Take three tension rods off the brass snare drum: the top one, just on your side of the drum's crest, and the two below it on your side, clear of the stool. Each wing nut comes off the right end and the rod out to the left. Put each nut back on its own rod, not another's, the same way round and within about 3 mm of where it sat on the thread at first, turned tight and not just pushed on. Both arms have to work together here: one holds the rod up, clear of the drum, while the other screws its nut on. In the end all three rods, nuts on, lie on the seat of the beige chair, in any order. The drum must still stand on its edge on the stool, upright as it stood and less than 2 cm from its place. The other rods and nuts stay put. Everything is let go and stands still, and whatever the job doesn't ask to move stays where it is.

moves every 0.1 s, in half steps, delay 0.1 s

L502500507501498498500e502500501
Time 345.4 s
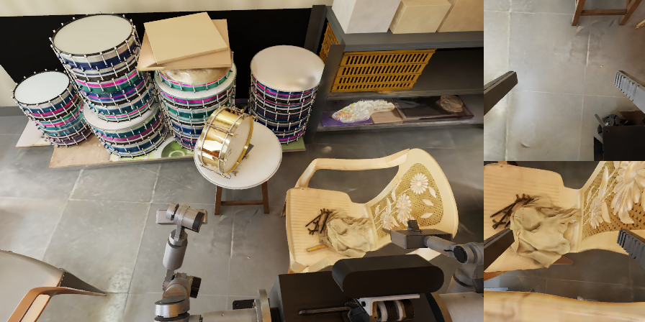C555 R654761352498582557600500504092e671753271 L452758359499595531600501502092e447743300

R503498503 L512500523504490493500e508498506
R503498503 L521496549506478484500e514494517
L532494574508470478500e521488525
L540490592510464472500e527486530
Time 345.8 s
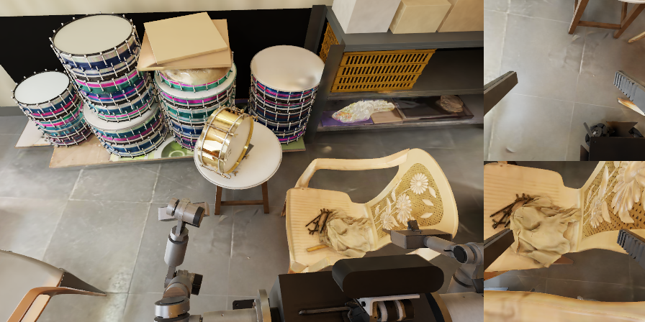C555 R654761352498582557600500504092e671753271 L455757367502593535599492514092e449741303

R503498503 L546484604513460466500e531482534
L550480611512456461500e533478536
L553476613509454458500e534474537
L555472615508456457500e536472538
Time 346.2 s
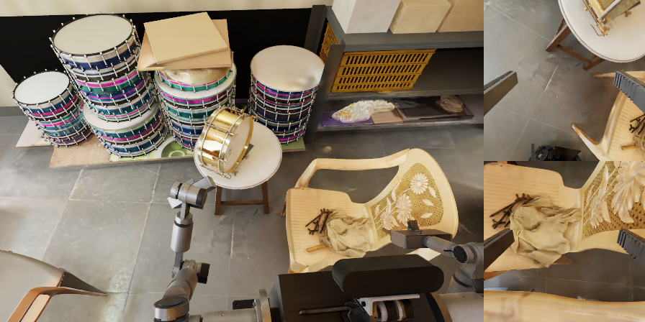C555 R654761352498582557600500504092e671753271 L465753391513587547584465542092e455738310

L554472609508460457500e534472534
L552472596506462458500e532474530
L546474581504468461500e529476525
L539478565503474469500e524478521
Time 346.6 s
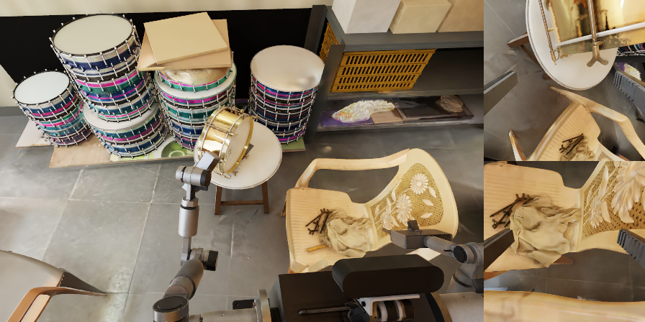C555 R654761352498582557600500504092e671753271 L475746413524578557552440560092e461732317

L531486547501482477500e518484516
L519494527499490486500e511490509
L506500508500496494500e505496504
L501504498
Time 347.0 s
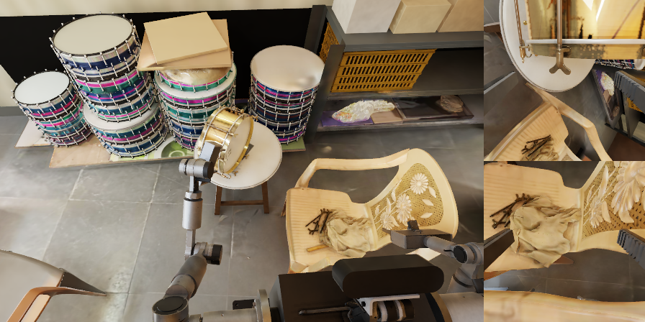C555 R654761352498582557600500504092e671753271 L481742422529573562535432564092e464729320

L501506498
L503506497
L501506496
L500504497
hold
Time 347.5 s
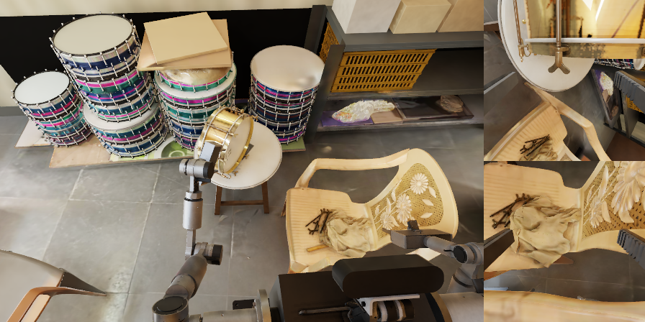C555 R654761352498582557600500504092e671753271 L481743422529573562535432564092e465729320

hold
hold
L505508504500500500460
L508516506498502499460
L508518506497502500460
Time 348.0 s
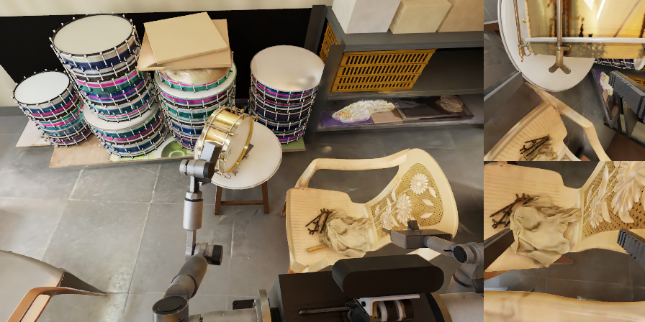C555 R654761352498582557600500504092e671753271 L481744422529573561535432565076e465729320

L506514508499500502472
L505512507500500500485
L505512504500500500495
L505510504
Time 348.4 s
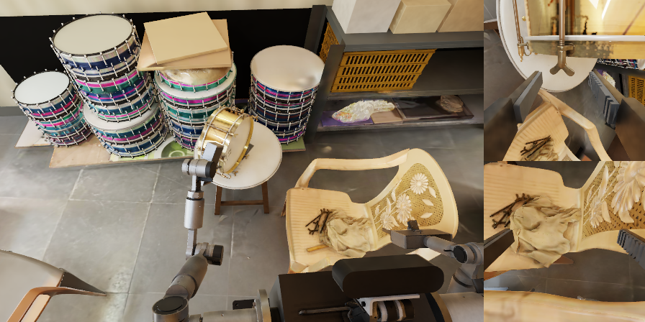C555 R654761352498582557600500504092e671753271 L483747424529574561535433565043e465729320

L505508504
L503508503
L502508504
L502508504
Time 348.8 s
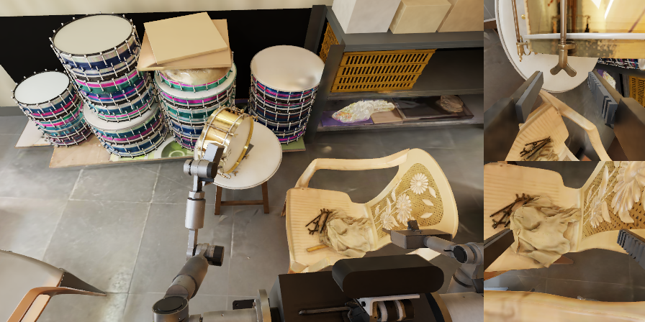C555 R654761352498582557600500504092e671753271 L483748425529574561535433565042e466729319

L503508503
L503506503
L503506503
L503506503
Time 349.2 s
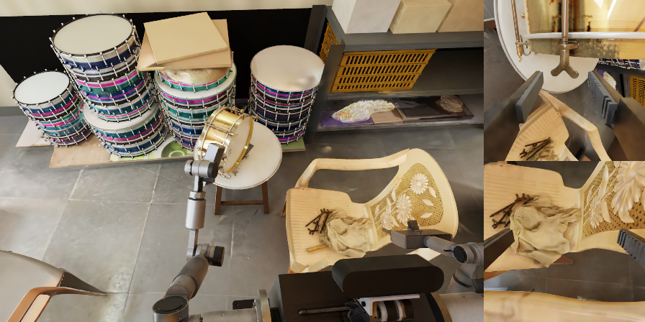C555 R654761352498582557600500504092e671753271 L484750425529574561535433565042e466730319

L502504501
L502504501
L502504501
L502504501
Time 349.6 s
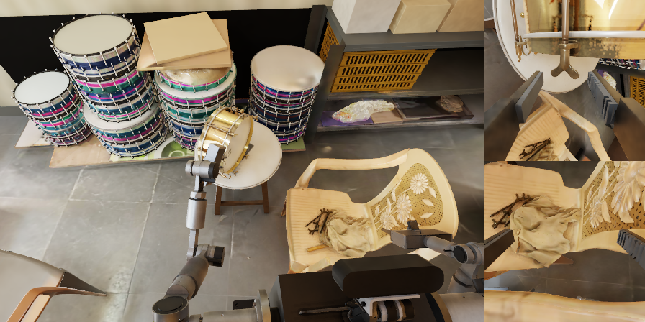C555 R654761352498582557600500504092e671753271 L484751426529574561535433565042e466730319

L503504503
L503504503500502500500
L502504501
L502504501
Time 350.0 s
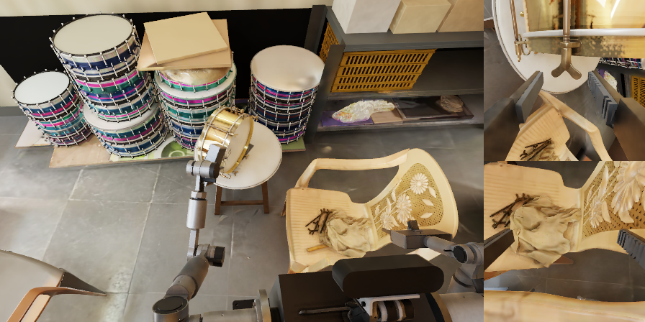C555 R654761352498582557600500504092e671753271 L485752426530574560535433565042e466730319

L502506501
L502504501
hold
hold
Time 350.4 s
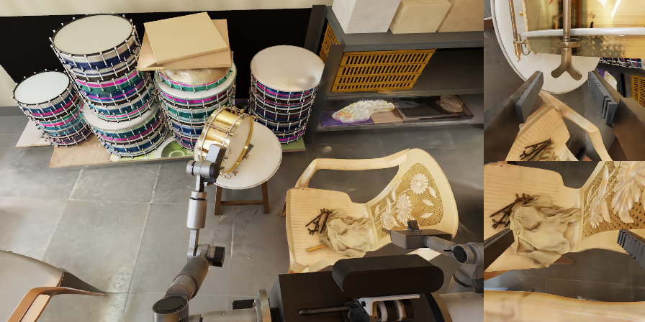C555 R654761352498582557600500504092e671753271 L485752427530574560535433565042e466730319

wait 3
R498500499500500500460 L503506505
R500500500500500500460 L505510510
R500500500500500500462 L502510510
R500500500500500500475 L500506506
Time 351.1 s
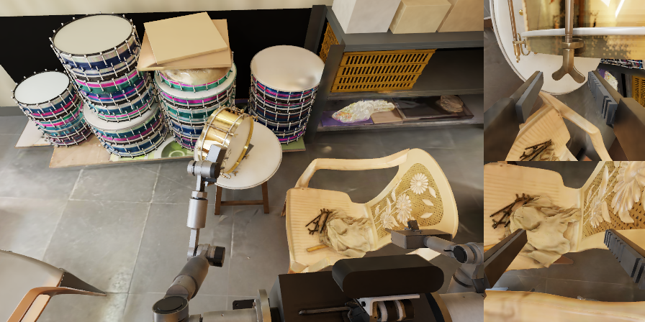C555 R654761352498582557600500504063e671753271 L486754428530574560535433565042e467730319

R500500500500500500488 L503506505
R500500500500500500495 L505508507
L503508505
L502506507
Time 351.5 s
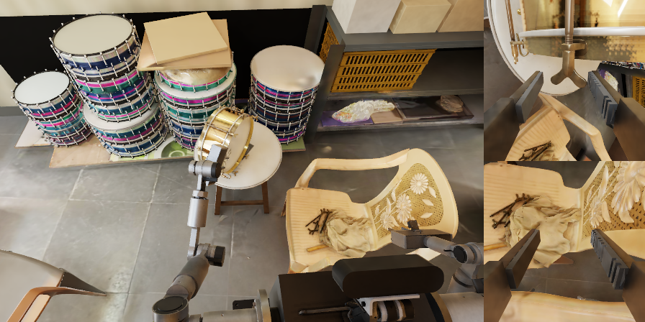C555 R654761352498582557600500504045e671753271 L486756429530574560535433565042e467729319

L503506505
Re511496499
Re511496499
L500498500503500500460
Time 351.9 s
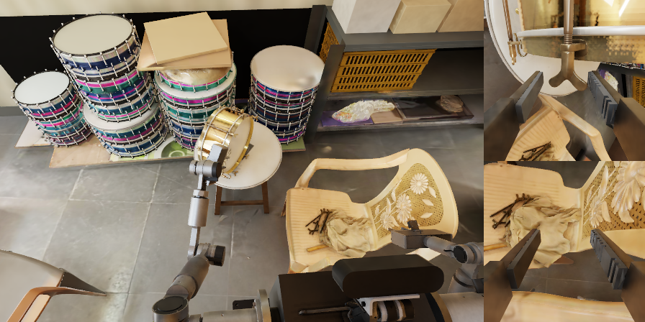C555 R654761352498582557600500504045e672753271 L487757430530574560535433565042e467729319

L500500500503500500460
L500500500500500500468
L500500500500500500469
L500500500500500500469
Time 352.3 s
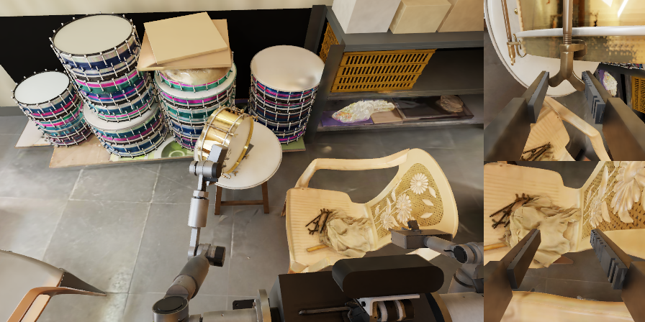C555 R654761352498582557600500504045e672753271 L487756430530574561535432565031e467731318

L500500500500500500469
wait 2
L500500500505500497490
L500498500511500493490
L500500500519500490490
L500500503526500485490
L502500501527502486490
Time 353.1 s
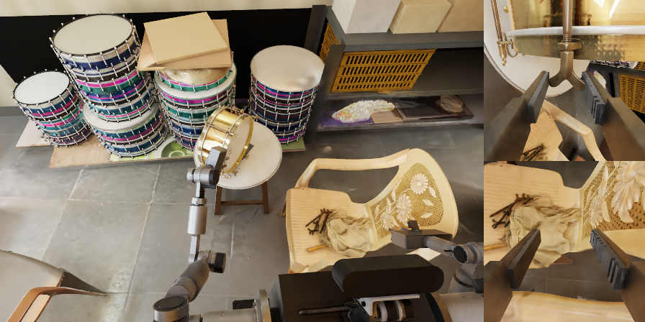C555 R654761352498582557600500504045e672753271 L487756430534565568531424557031e467735313

L500500500527500486490
L500500500526500485490
L501500498526500485490
L500500500526500485490
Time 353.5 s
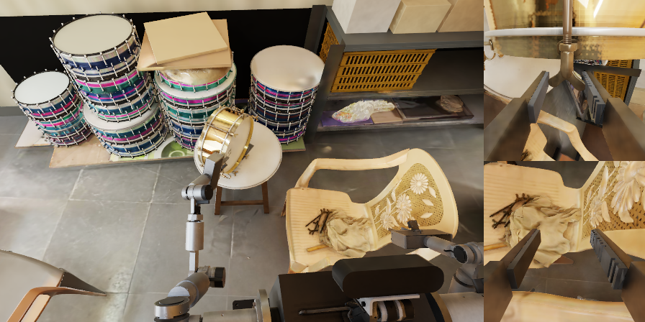C555 R654761352498582557600500504045e672753271 L487755431540546579522411540031e467743303

L501500498526500485490
Re513496500 L500498500527500484490
Re513496500 L500500500527500484490
L500498500524500487490
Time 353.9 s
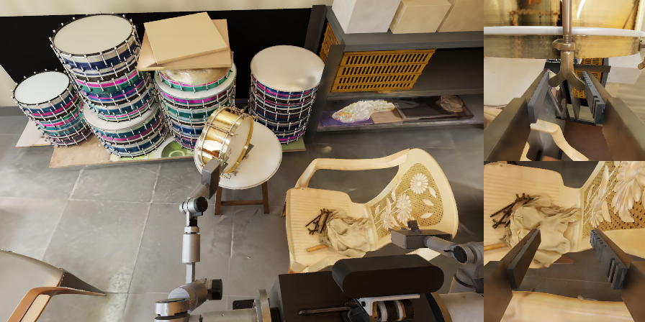C555 R654762352498583556600500504044e673752271 L487754431545523586511403521031e464748294

L498498499522500487490
L498498499520500488490
L497500500519500487490
L499498502518500489490
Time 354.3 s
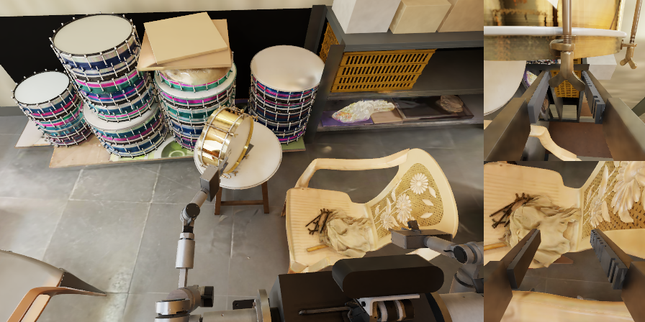C555 R654762352498583556600500504044e674752271 L487754431546505589503400504031e458749290

L500498500516498487490
L500496500515498489490
L500496500512500489490
L499498502505500494490
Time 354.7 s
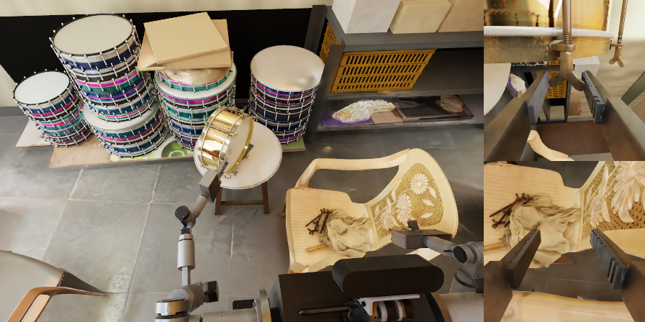C555 R654762352498583556600500504044e674752271 L487753430545491589497400492031e462749292

Re510496501
Re510496501 L500500500500500500514
L500500500500500500511
L500500500500500500508
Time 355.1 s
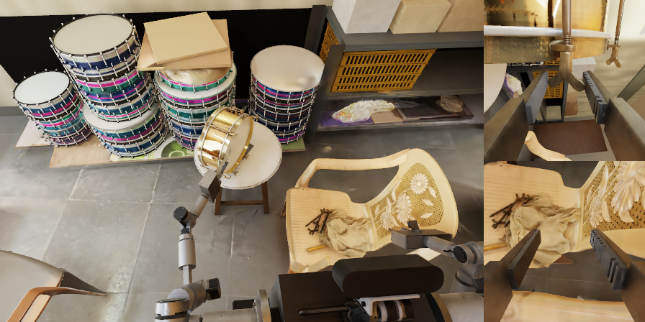C555 R654762352498583556600500504044e675752271 L487753430545489588495401490042e463748293

hold
hold
hold
L500502500485500508500
L500504500471500515500
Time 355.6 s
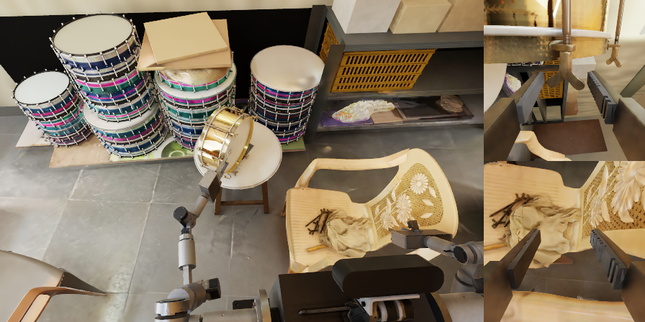C555 R654762352498583556600500504044e675752271 L487754431545492589495400493042e462748292

L498508496473502519500
L497506497481500516500
L494504500480498517500e525500511
L499504502470500519500
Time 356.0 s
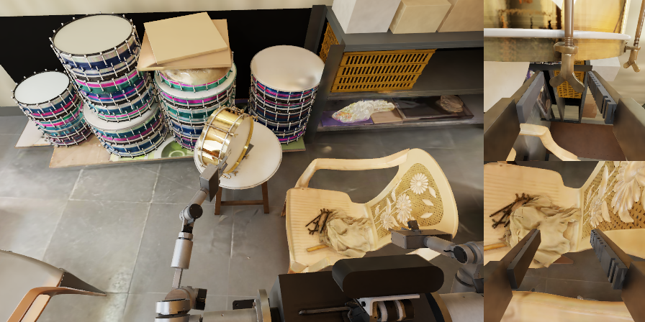C555 R654762352498583556600500504044e675752271 L487755430545513588505401512042e453748291

L500502500466500521500
L497500500468500520500
L497500500468500520500
L500500500468500520500
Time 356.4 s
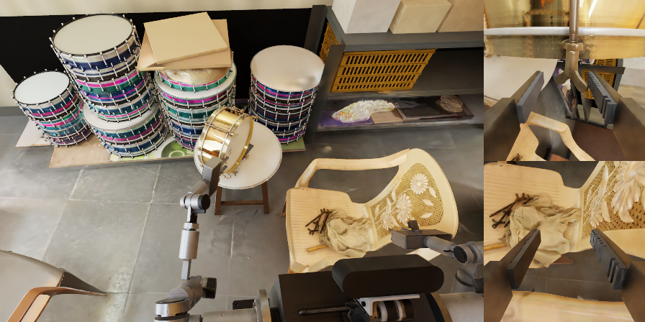C555 R654762352498583556600500504044e675752271 L487756430541544580520410539042e460745300

L500498500468500520500
Re513496500 L499498502482500511479
Re512496502 L499494504497502503479
L498500499499500502488
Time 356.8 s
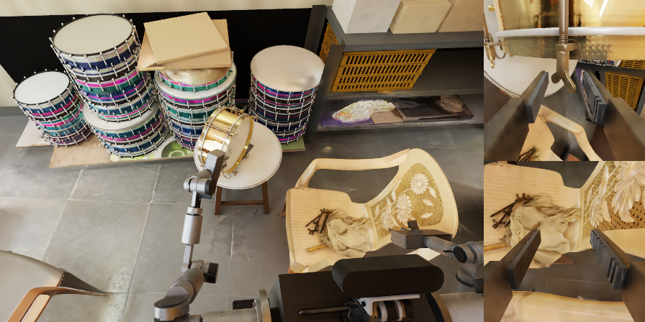C555 R654762352498582556600500504044e676751271 L487755430537557573528418550028e461739309

L501500498
hold
hold
hold
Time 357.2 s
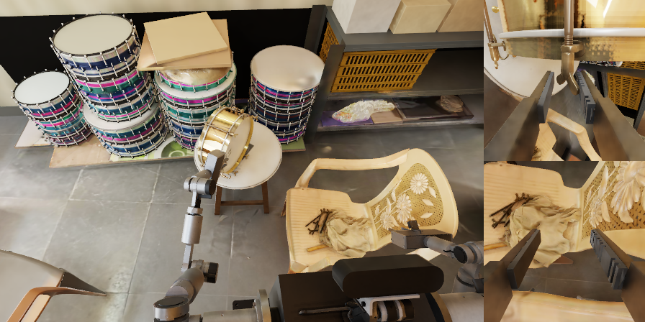C555 R654762352498583556600500504044e676751271 L487756430536558573528419551022e461739309

L498500499500500500495
L496498499500500500495
L496498499
L496498499
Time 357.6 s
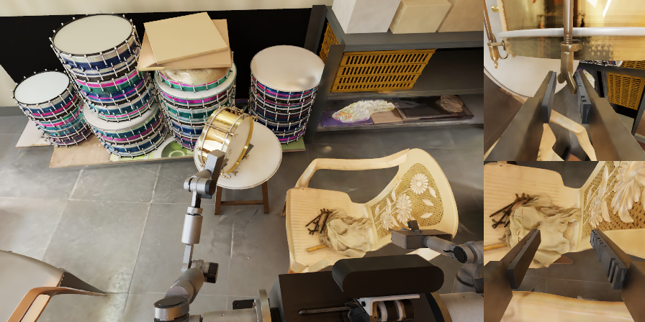C555 R654762352498582556600500504044e676751271 L487756430537558573528419551017e461739309

L496498499
L496498499
L496498499
L496498499
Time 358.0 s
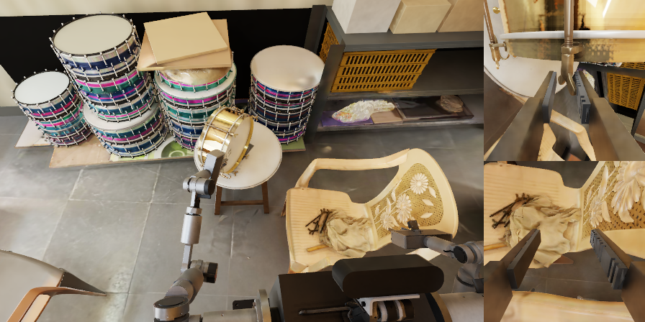C555 R654762352498582556600500504044e677751271 L486756430537558573528419551017e460739309

L494498498
L494498498
L494498500
Re513496500
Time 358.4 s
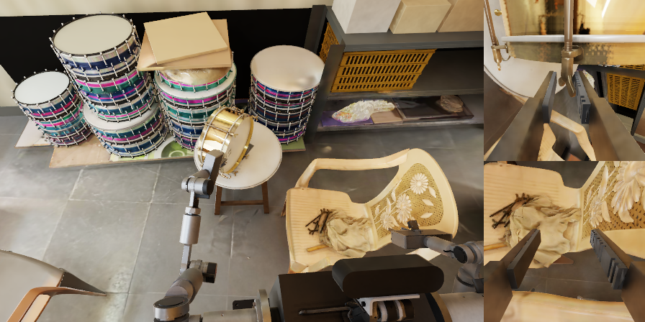C555 R654762352498582556600500504044e677751271 L485755429537558573528419551017e460739309

Re513496500
hold
hold
hold
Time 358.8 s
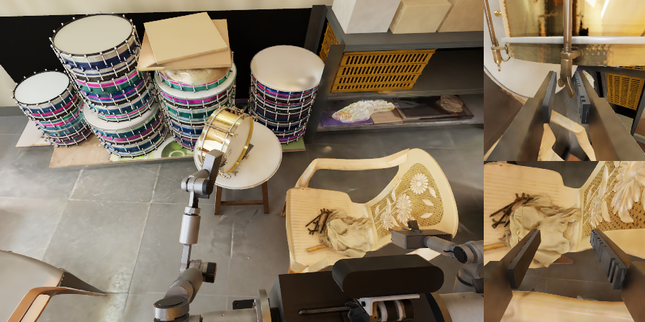C555 R654762352498583556600500504044e678751271 L485755430537558573528419551017e460739309

L496498499
L494498498
L494498498
L494498498
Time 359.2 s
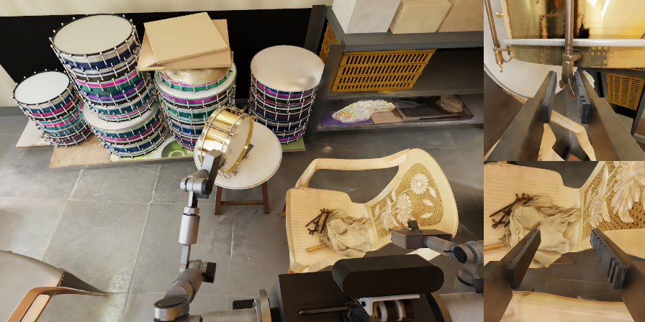C555 R654762352498582556600500504044e678751271 L484755429537558573528419551017e459739309

L494498498
L496498499
L496498499
L496498499
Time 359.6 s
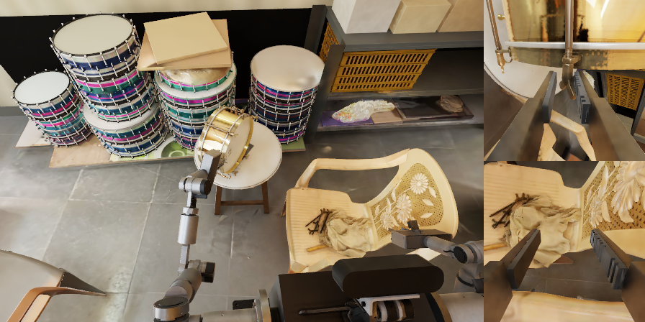C555 R654762352498582556600500504044e678751271 L483754429537558573528419551017e458739309

L496498499
hold
hold
L500502503
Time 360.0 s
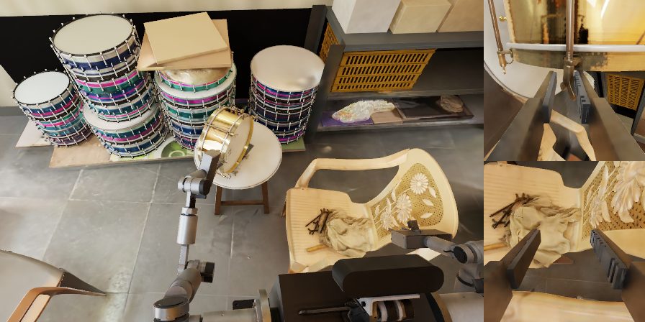C555 R654762352498582556600500504044e678751271 L482754429537558573528419551017e458739308

L500504503
Re513496500 L500502503
Re513496500 L502502504
L502502504
L502502504
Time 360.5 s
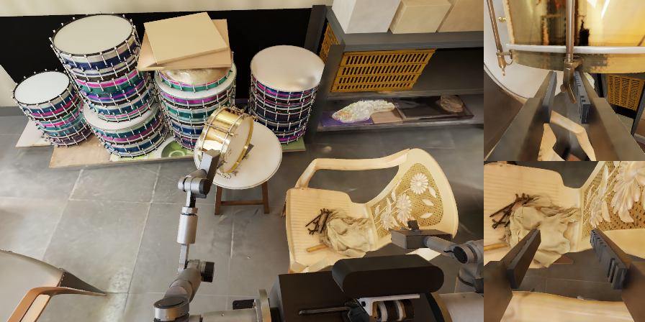C555 R654762352498582556600500504044e679750271 L482754429536558573528419551017e458739309

hold
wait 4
L502500501
L503500503
L502500504
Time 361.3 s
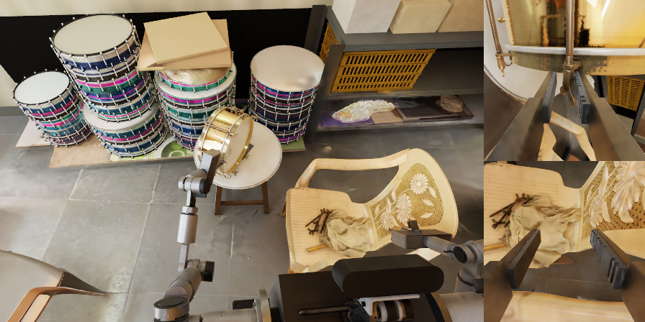C555 R654761352498582557600500504044e680750271 L482755430536558573528419551017e458738309

L503500503500500500495
hold
hold
L502498501500500500486
